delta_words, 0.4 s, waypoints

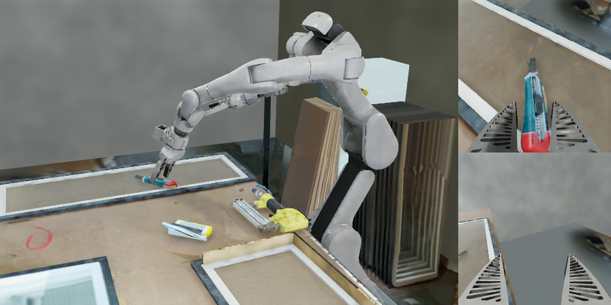R -94 620 2267, -92 38 13, 14 0 99, 119. L -275 791 1878, -39 88 27, 55 -1 83, 68. Camera 828, 0 34 94, 100 0 0

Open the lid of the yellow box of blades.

R right 0 tipaway 0 close 1 L left 1 down 1 near 3 tipaway 0 open 1
